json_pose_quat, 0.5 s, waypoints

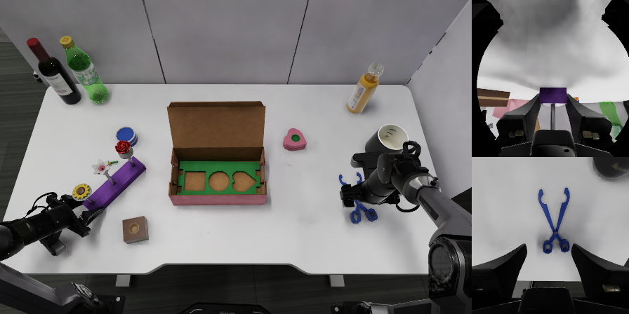R 276 -332 67, 4 -2 -100, 7 -100 2, 81. L 262 374 23, 59 -46 -67, 62 78 1, 46. Camera -7 -13 853, 45 1 -89, 2 -100 0
{"right": {"position": [0.276, -0.332, 0.067], "rotation": [0.011, 0.999, 0.035, 0.021], "gripper": 0.081}, "left": {"position": [0.262, 0.374, 0.023], "rotation": [0.387, 0.303, 0.861, -0.128], "gripper": 0.046}}

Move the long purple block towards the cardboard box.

{"right": {"position": [0.251, -0.350, 0.066], "rotation": [0.002, 0.998, 0.068, 0.006], "gripper": 0.082}, "left": {"position": [0.262, 0.374, 0.020], "rotation": [0.387, 0.304, 0.861, -0.131], "gripper": 0.001}}
